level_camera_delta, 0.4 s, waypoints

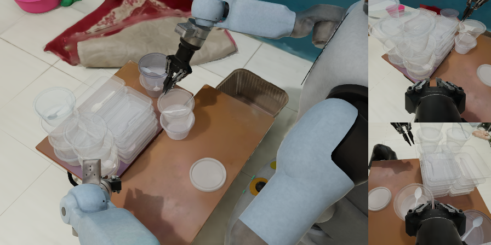R -58 978 829, -44 82 -37, -72 -7 70, 8. L -206 1006 533, -1 77 64, 100 0 1, 19. Camera 1143, 0 81 59, 100 0 0

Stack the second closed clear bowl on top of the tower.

R472429590500500501495 L500500500500500500499
